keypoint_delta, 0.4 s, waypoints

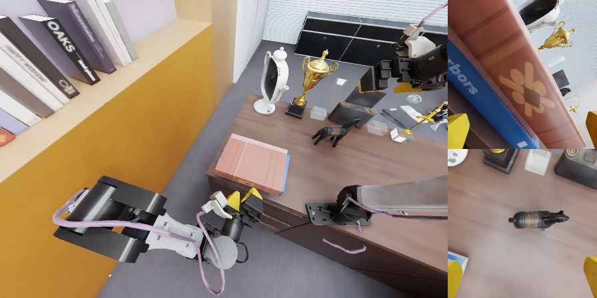R 449 238 375, 2 87 49, 100 -1 -2, 94. L 69 463 147, 39 0 92, 43 -88 -18, 91. Camera 545, 1 82 57, 100 -1 0

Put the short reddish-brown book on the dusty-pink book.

R500500500495500500504500500 L498491505554584479437416523
